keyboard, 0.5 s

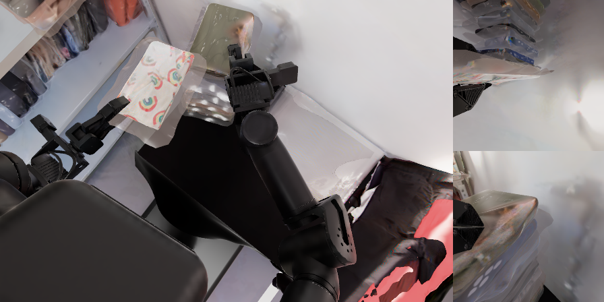R 18 719 429, -17 57 80, 11 82 -56, 0. L -274 692 252, 68 9 73, 6 -100 6, 24. Camera 1044, 0 98 18, 100 0 0

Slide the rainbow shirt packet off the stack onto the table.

R> d2 r18 s1 L> a35 f59 s55 k5 e5 j2 x15
